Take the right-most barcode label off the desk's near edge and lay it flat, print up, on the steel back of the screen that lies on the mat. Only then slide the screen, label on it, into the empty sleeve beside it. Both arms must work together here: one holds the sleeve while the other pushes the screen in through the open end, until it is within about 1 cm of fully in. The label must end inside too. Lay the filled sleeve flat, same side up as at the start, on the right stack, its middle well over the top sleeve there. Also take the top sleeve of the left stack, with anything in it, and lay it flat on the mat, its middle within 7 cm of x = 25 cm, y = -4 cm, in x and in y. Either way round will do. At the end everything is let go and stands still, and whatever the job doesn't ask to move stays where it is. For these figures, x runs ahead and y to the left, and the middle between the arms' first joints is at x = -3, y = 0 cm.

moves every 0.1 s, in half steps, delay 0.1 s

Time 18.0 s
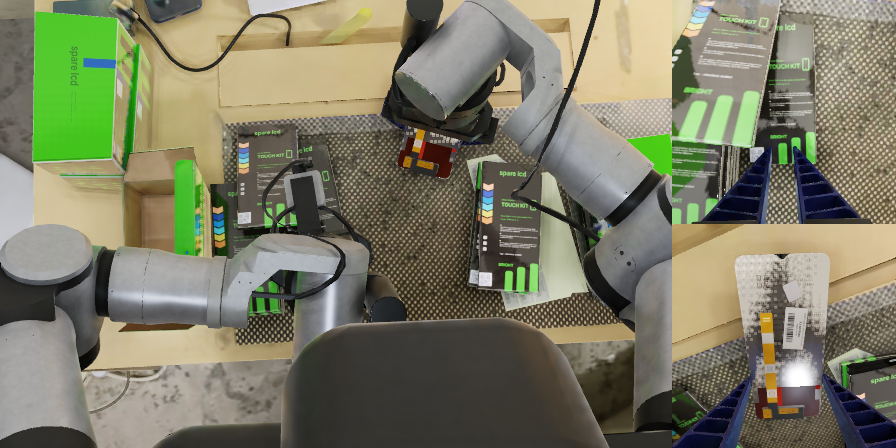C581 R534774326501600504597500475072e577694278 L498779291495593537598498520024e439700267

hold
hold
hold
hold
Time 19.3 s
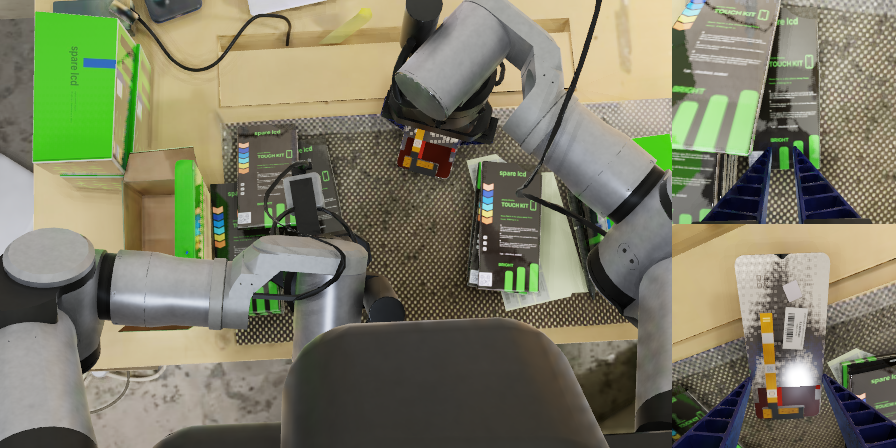C581 R535774326502600504597499475072e577693279 L498781291494593537598498520024e439701266

L500508500
L500508500
L500506500
L498502500
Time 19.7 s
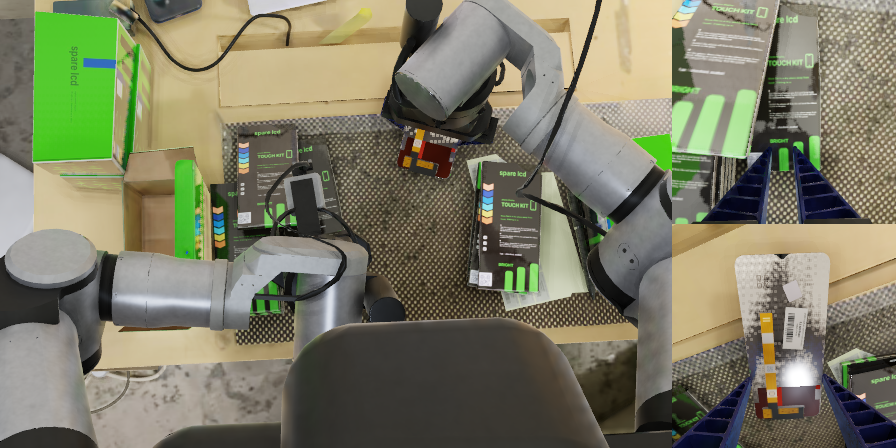C581 R535774326502600504597500475072e577693279 L498782291494593537598498519024e439701266

L498498500
L500496500
L502496496
L504496494
L513500487
L517506481
L515508483
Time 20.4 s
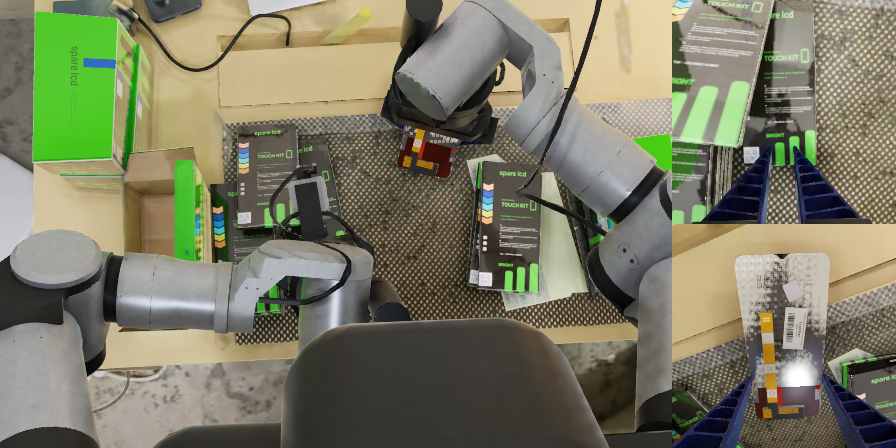C581 R535774326502600504597500475072e577693279 L500782289495593537598498519024e440702266

L511506485
L515504479
L518502475
L514502475
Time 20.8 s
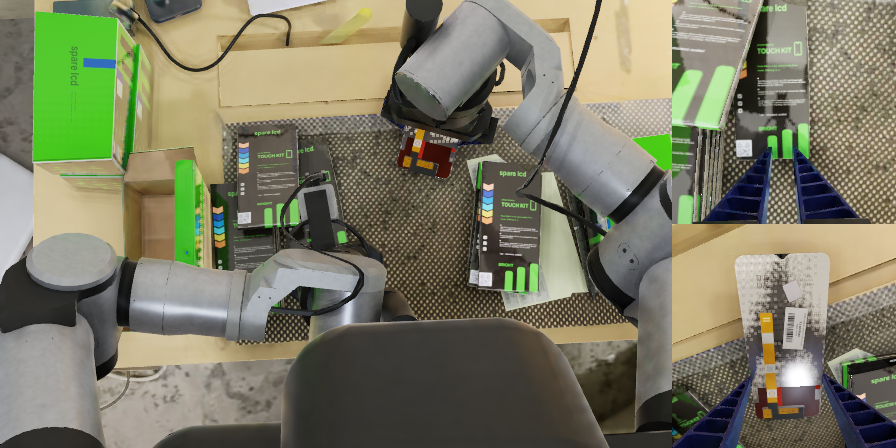C581 R535774326502600504597500475072e577693279 L502782288494592538598498520023e443703265

L513502477
L509502483e511494509
L509502483e511492511
L507498492
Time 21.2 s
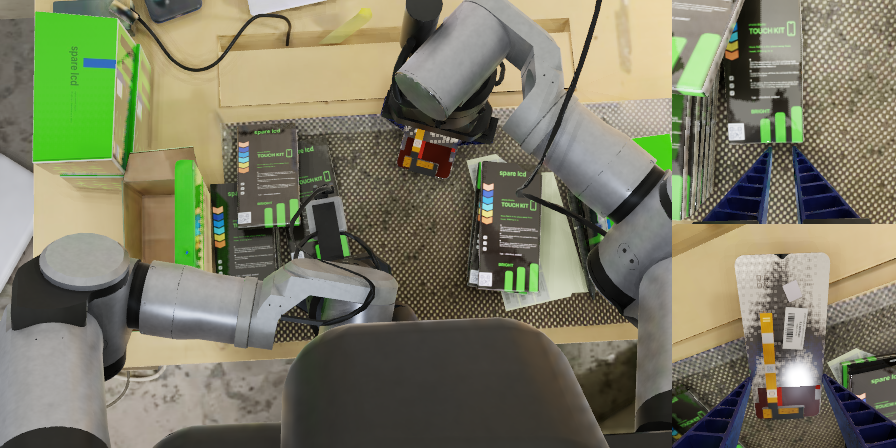C581 R535774326502600504597500475072e577693279 L504783284494593537598498520023e445704265

L508502493
L508504493
L506506494
L506508494
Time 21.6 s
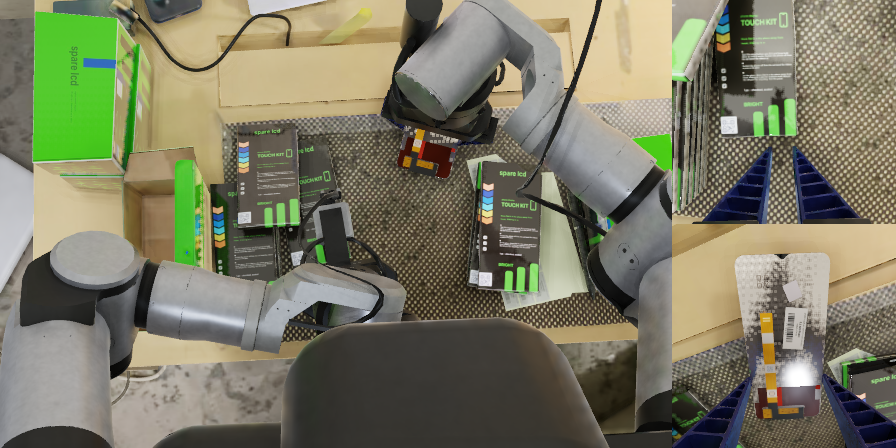C581 R535774326502600504597500475072e577693279 L506783282495593537598498519023e447704266

L506508494e510494507
L506508494e511492509
L506506494
L505504490
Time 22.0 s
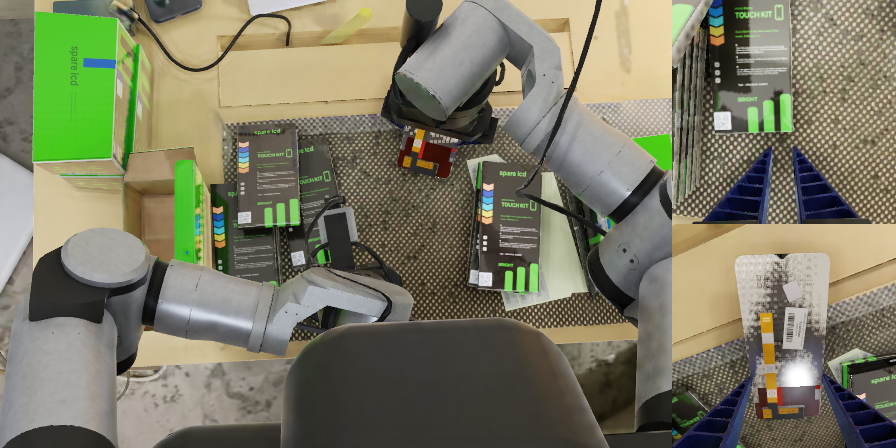C581 R535774326502600504597500475072e577693279 L508784281495593537598498520023e449703267

L505502488
L505500486
L503498488
L501500492e505492510
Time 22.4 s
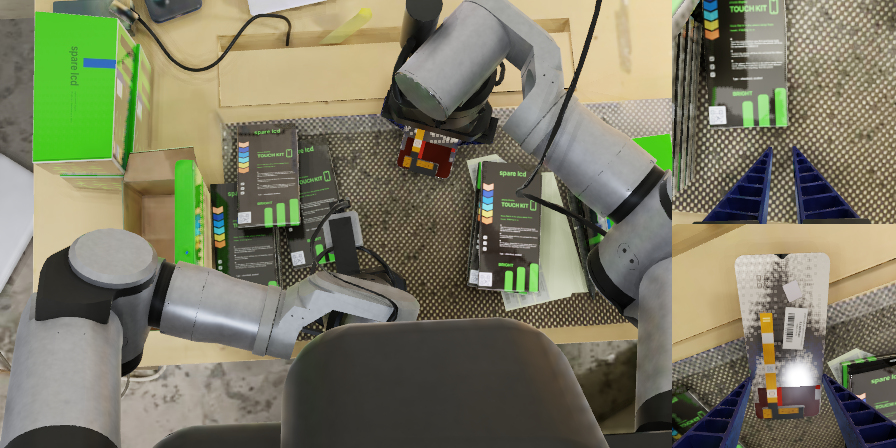C581 R535774326502600504597500475072e577693279 L509784280495593537598498519023e451703267

Le503490510
hold
hold
L500500500
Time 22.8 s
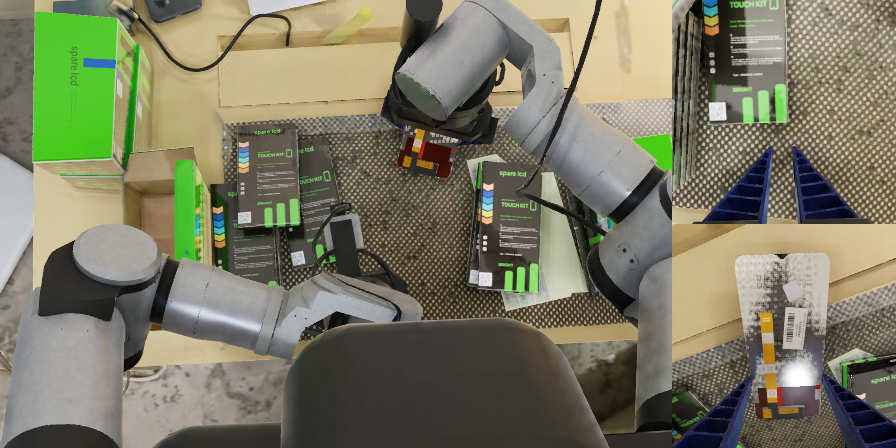C581 R535774326502600504597500475072e577693279 L509784279494593537598498519023e451703267

hold
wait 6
L500492500
L500484500
L494474502498514500486
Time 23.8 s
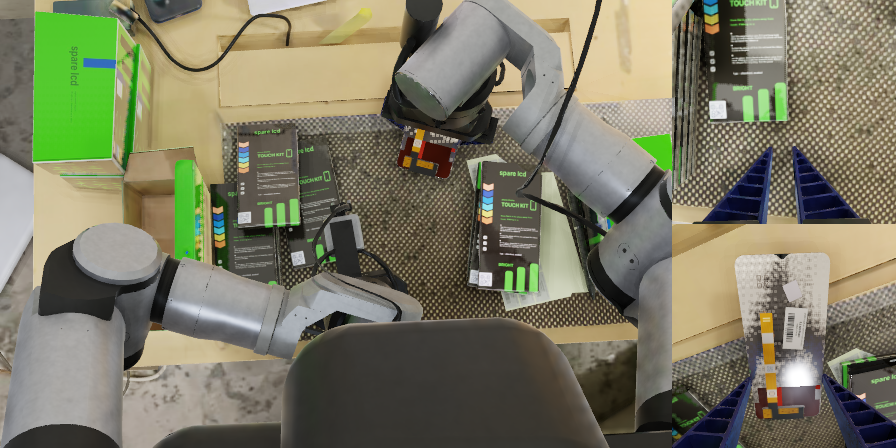C581 R535774326502600504597499475072e577693279 L509783279494593536598498519023e451702268

L490470505494526502486
L482474507488548503490
L478480507482568503500
L467486512480578505500
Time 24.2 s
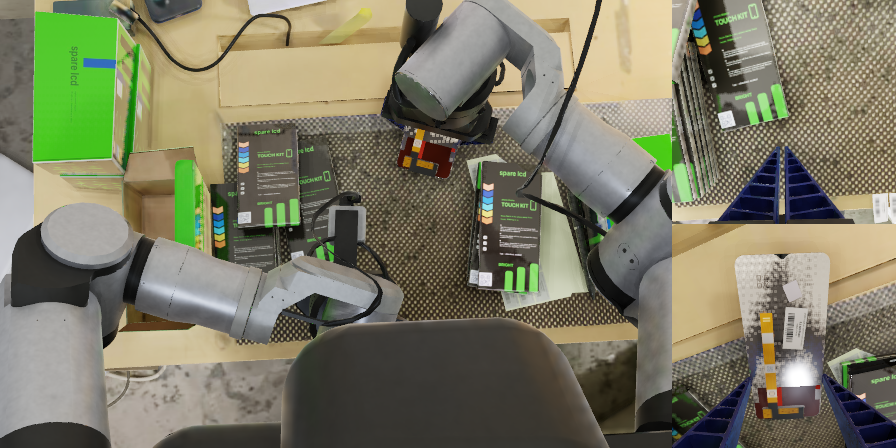C581 R535774326502600504597499475072e577693279 L506779279502596529600501492006e445695272

L469490512480582505500
L467494512481580509495
L465496514481578513495
L465502516483576521500e517470519
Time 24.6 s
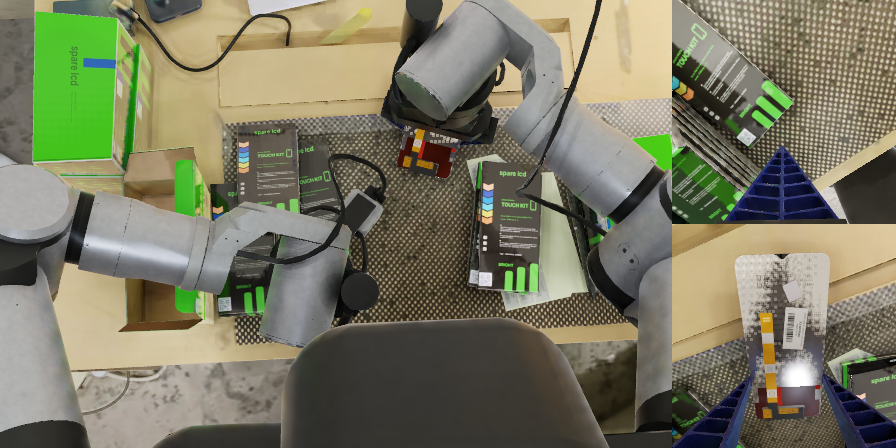C581 R535774326502600504597499475072e577693279 L499777279508599509577500436000e437683279

L463506518486576527500e537486516
L471508510486572527500
L469506514490568527500
L477504510491548521500
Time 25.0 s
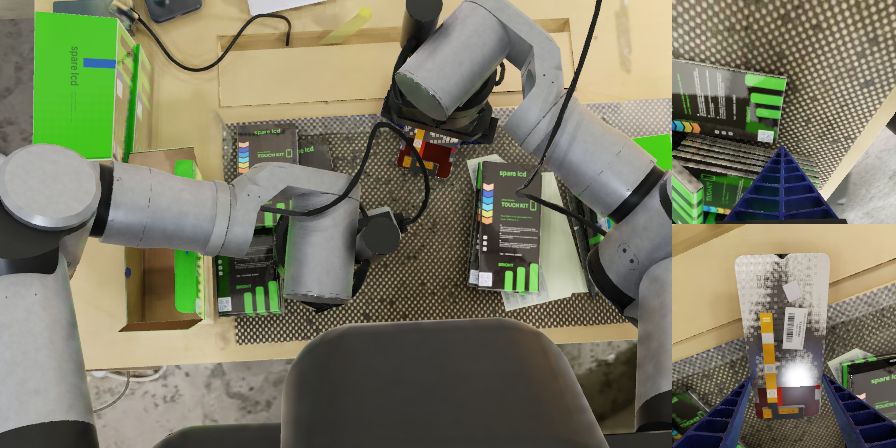C581 R535774326502600504597499475072e577693279 L492779281492600497532500405000e443678282

L484504507495530514500
L490502505499514508500
hold
hold
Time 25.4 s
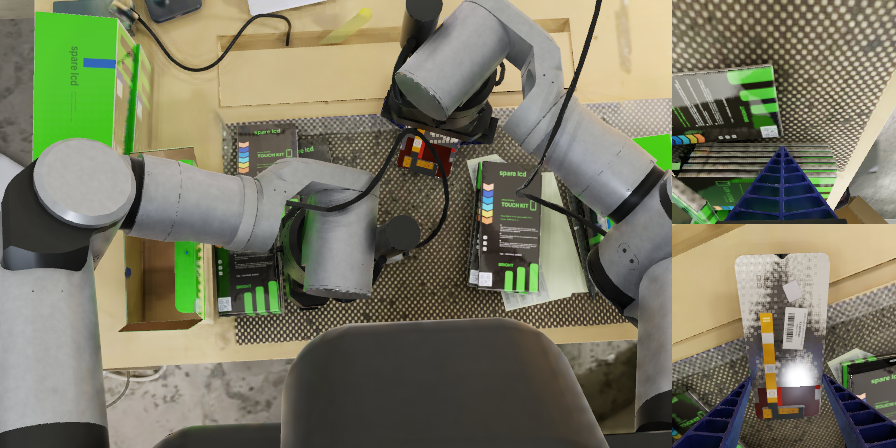C581 R535774326502600504597499475072e577693279 L490779282483598496513498401000e449677283

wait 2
L496502504
L494504506
L493510508
L491514509
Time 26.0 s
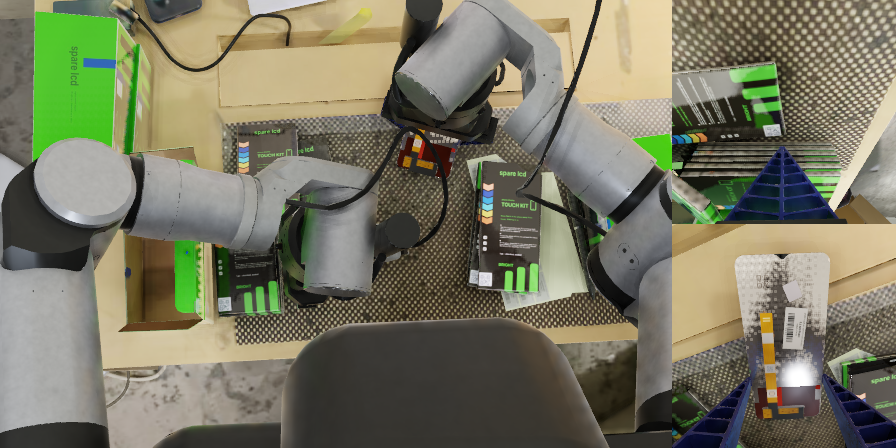C581 R535774326502600504597499475072e577693279 L489780283482598496513499401000e449677283

L492516507
L496516502
L500514500
L500512498e495518492
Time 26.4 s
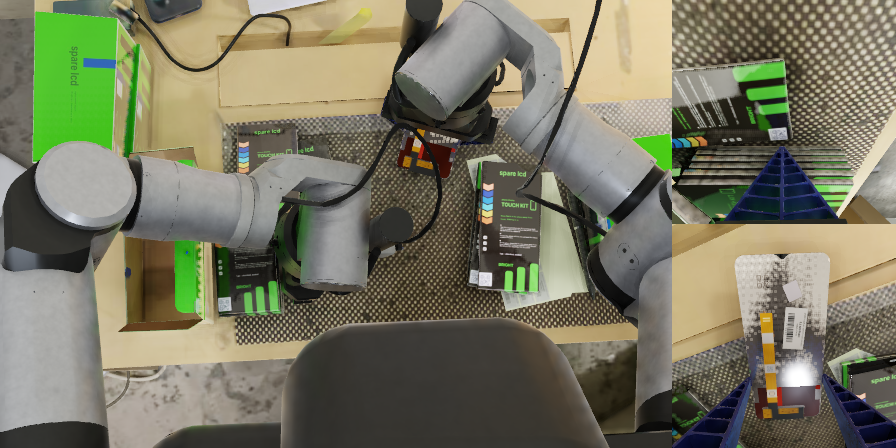C581 R535774326502600504597499475072e577693279 L488782284482598496513499401000e449679283

L508508499e500516494
L516504497
L526500500
L532500502
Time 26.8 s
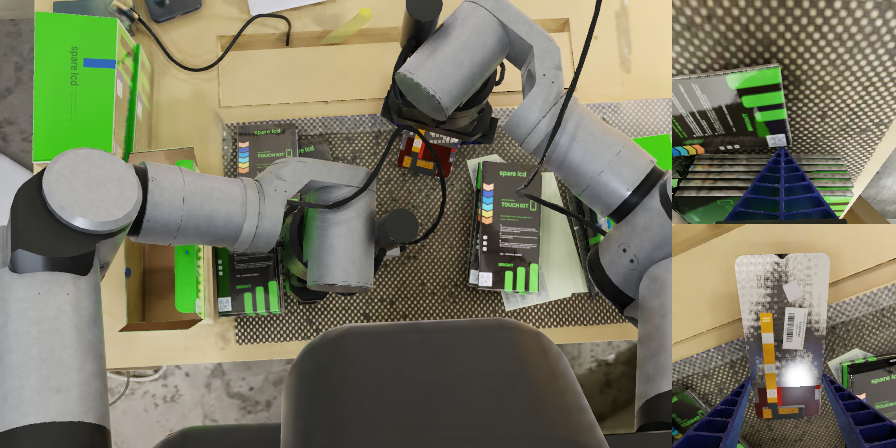C581 R535774326502600504597499475072e577693279 L490784284482598496513499401000e450681282

L528492502
L518486501
L510476503504486494514
L510470499507472490506
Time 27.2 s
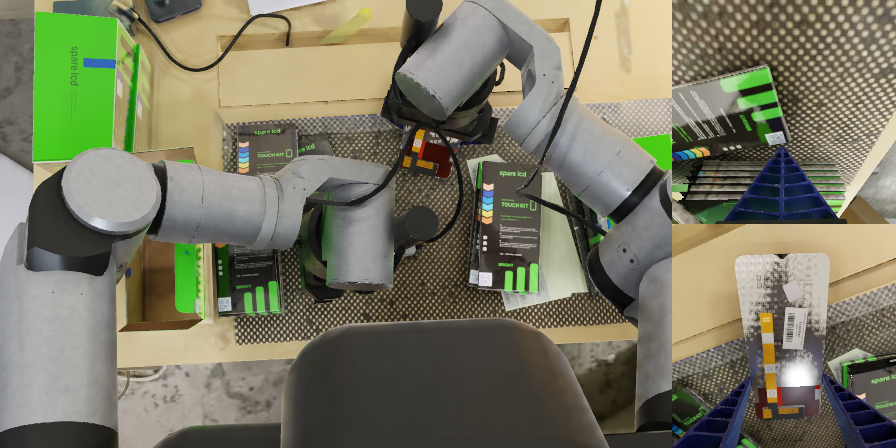C581 R535774326502600504597499475072e577693279 L494782284483598496515499401001e452681282

L512474505513446481507
L520482505518426473500
L520488505520416471511e426532473
L522490499518414469508e433546462
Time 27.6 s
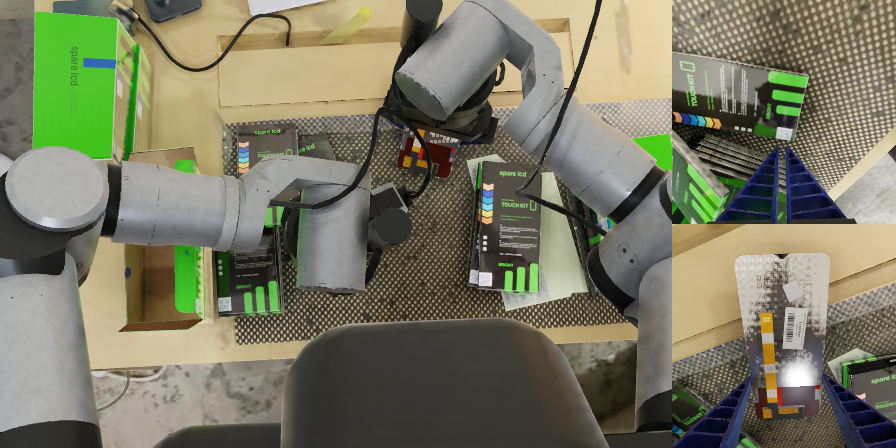C581 R535774326502600504597499475072e577693279 L497777286497600504556505418010e443681281

L520494499518414473518
L518494503519416479514
L518498503519418487534
L518500505520416493528e534566464
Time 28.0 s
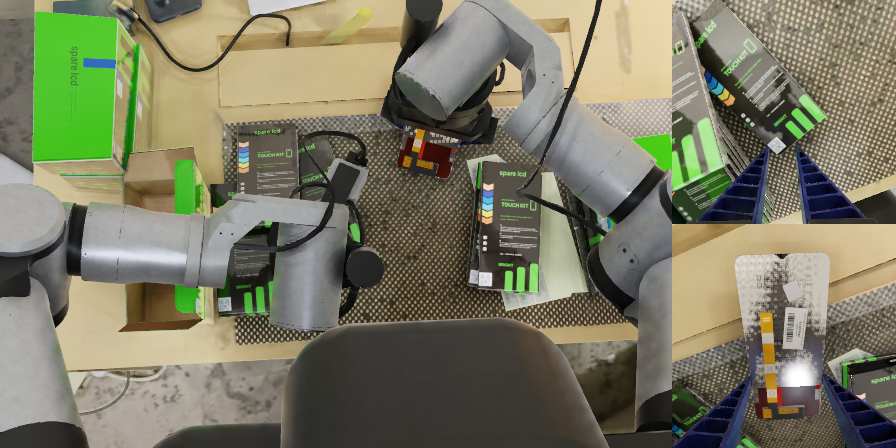C581 R535774326502600504597499475072e577693279 L501776288506597522595501469034e436690274

L516502505518418497540e550564465
L512504505516420497529
L508504507512442499524
L506504504506464500510
